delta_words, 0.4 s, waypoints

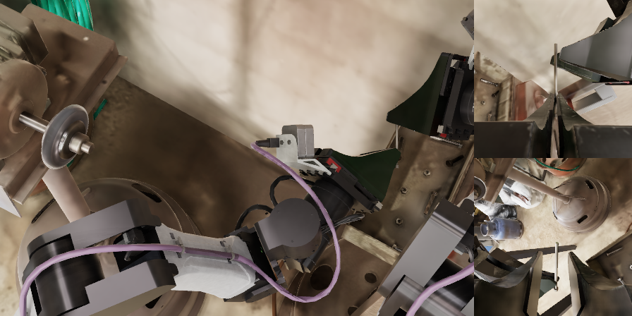R 223 686 411, -64 53 56, 75 59 30, 29. L 202 716 366, 56 -15 81, 38 -82 -42, 3. Camera 1907, 0 89 45, 100 0 0

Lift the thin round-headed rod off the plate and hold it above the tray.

R left 1 up 3 near 1 tipaway 0 close 1 L close 3
